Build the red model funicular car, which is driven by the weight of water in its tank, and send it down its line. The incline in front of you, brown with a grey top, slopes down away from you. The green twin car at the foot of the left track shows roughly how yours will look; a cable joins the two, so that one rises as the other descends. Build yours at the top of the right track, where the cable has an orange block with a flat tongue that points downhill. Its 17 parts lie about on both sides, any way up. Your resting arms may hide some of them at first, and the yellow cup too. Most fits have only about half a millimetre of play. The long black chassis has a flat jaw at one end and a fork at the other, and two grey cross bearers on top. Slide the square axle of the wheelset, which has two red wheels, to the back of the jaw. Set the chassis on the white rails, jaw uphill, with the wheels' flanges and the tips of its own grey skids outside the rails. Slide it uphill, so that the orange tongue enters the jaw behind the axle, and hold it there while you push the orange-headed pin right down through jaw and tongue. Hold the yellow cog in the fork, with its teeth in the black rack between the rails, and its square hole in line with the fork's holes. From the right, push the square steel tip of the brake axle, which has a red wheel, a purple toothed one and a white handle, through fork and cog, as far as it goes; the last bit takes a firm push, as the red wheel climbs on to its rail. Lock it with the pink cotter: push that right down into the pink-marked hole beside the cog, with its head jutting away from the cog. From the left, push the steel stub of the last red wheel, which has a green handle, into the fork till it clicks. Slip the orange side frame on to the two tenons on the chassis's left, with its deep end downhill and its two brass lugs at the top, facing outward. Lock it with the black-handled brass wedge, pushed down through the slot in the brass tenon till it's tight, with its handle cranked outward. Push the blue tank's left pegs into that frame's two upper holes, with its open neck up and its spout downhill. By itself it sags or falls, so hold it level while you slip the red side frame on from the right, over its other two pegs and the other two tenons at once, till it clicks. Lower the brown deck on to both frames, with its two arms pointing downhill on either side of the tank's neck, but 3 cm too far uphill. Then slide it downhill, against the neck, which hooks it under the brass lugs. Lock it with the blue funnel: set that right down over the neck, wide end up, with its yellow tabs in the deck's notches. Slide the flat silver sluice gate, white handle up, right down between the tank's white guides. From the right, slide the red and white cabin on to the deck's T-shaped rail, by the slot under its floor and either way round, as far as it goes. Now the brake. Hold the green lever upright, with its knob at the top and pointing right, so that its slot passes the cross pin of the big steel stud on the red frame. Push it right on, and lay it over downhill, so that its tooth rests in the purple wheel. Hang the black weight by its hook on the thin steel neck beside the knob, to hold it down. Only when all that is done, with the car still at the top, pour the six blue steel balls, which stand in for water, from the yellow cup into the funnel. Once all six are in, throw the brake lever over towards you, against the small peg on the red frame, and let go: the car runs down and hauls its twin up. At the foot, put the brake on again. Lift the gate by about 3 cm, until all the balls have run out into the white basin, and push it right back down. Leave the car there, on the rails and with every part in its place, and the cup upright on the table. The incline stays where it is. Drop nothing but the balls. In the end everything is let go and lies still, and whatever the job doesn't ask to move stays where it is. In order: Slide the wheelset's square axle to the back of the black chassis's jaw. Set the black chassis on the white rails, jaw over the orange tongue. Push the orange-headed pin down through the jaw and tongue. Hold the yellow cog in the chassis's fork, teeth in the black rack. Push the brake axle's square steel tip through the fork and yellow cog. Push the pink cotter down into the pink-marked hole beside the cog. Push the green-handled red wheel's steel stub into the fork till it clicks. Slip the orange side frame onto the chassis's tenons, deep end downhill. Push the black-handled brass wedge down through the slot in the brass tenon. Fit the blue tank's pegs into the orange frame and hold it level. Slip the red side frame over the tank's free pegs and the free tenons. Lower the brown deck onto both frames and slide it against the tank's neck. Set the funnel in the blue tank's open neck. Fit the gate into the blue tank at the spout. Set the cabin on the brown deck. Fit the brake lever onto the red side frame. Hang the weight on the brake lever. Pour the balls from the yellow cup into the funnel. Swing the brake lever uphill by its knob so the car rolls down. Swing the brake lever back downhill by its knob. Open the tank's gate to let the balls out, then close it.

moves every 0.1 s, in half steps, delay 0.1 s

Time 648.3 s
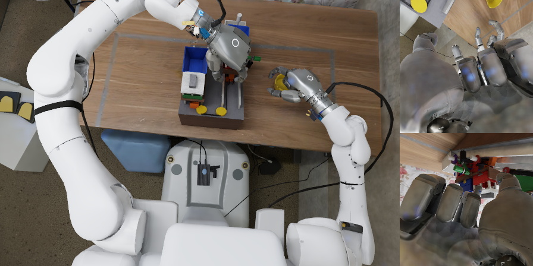C578 R560704330449583524487520403032e608695200 L520672323507600498600492494031e425624300

hold
hold
hold
hold
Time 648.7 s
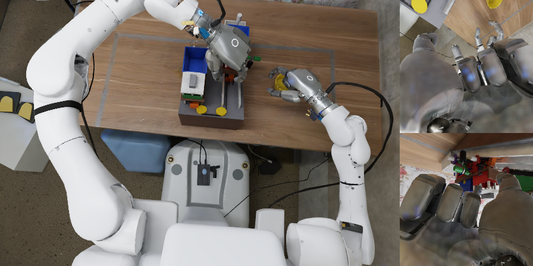C578 R560704330449583524487520403032e608695202 L520673323507600498600493494031e425624300

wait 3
R498512524500500496500 L507510528508492501500
R499522548497502490500 L511520555515484505500
R497524558499502490500 L516520559514484503500
R494522561499502490500 L517522557518486502500
R494526565499502488500 L522524560522486500500
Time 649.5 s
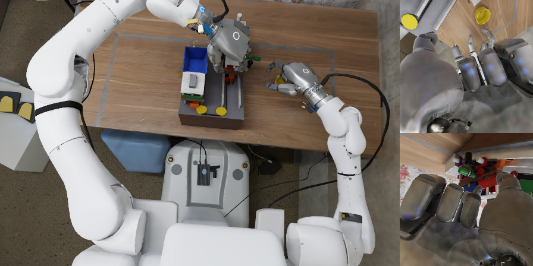C578 R560708339454586523487520403032e609695208 L521676334504600509600496504031e425625300

R495520557499502490500 L519518548518490498500
R493520559499502490500 L516518547520492498500
R496526567501502488500 L517522555524492498500
R495522559501502490500 L518518542520494498500
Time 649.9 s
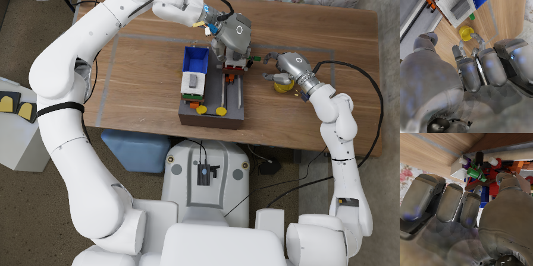C578 R559714352463590523487520403032e609695221 L525681348502596528599495512031e424628300

R495520559499502490500 L518518541520496498500
R494524565499502490500 L519520548526498498500
R493520557499502492500 L516520539522500496500
R495510531 L516522541524502496500
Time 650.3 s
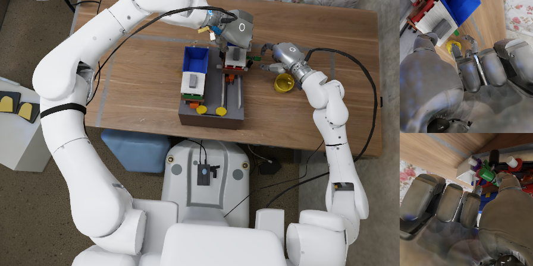C578 R559718362469592523487520403032e608695230 L527684357502591542599492513031e424631300

R497500512 L517524553530502497500
L515518533518502498500
L517520531518506498500
L519522550530510499500
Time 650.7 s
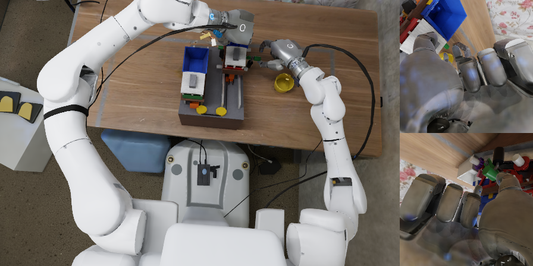C578 R558719364470593523487520403032e607695233 L529688366503582557599489511031e424635300

L519528556532512499505e512534503
L521530550530512499505e514534503
L517522527516508499500
L514520521514508501500
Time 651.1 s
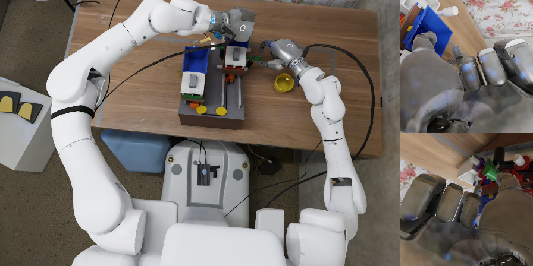C578 R558719364470592523487520403032e607695233 L532692378508568573599487501035e426639300

L513518531518510502500
L511520531516510502500
L507516515508508501500
L507512511508506501500
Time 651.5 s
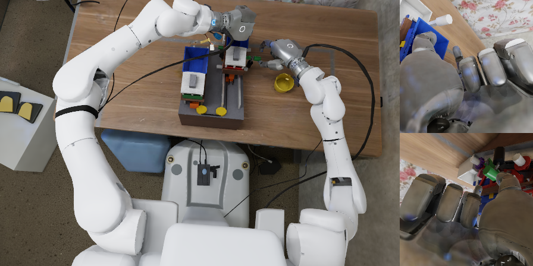C578 R558719364470592523487520403032e607695233 L533694384512559580599489494035e428640301

L507510515510506503500
L507512513508508503500
L507512509506506501500
L507506511506504501500
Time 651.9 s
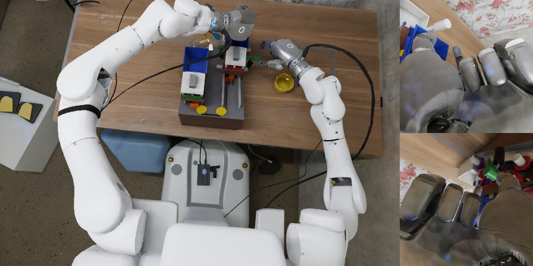C578 R558719364470592523487520403032e607695233 L534696387514554583599491489035e430641302

L507506511506506501500
L507508511506506501500
L505506510504504502500
L504504502
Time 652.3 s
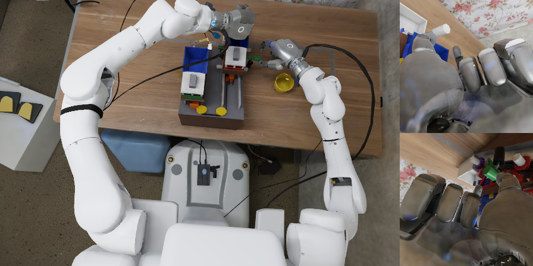C578 R558719364470592523487520403032e607695233 L535697389516551585599492486035e431641302

L504502498
L504500498
L504500498
L504500498
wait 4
R496510502
R494518503
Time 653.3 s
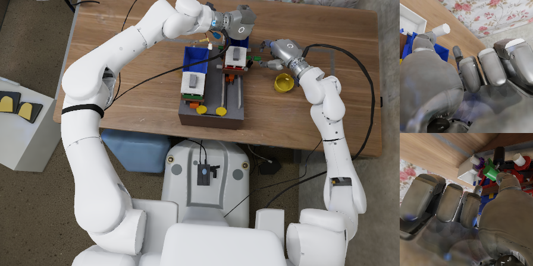C578 R558719365470592523487520403032e607695233 L535698389517551585599493485035e432641302

R492522503
R492518503
R492516503
R492514501
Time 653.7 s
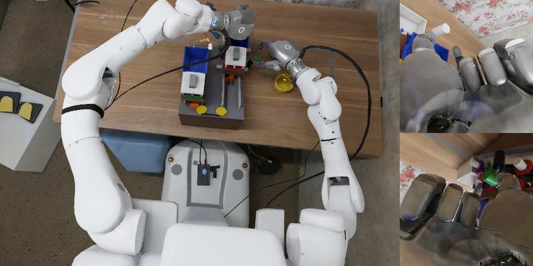C578 R557722365470592523487520403032e606695233 L535698389517551585599493485035e432641302

R494510501
R496510500
R496510502
R496506500
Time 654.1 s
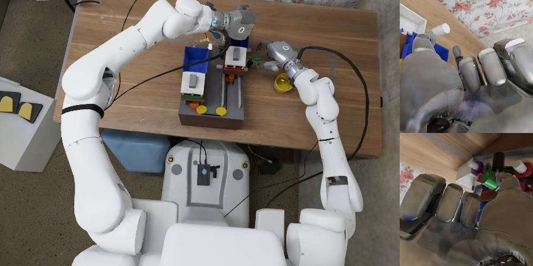C578 R556724366470592523487520403032e605696234 L535698389517551585599493485035e432641302

hold
hold
hold
R500500500498498500466
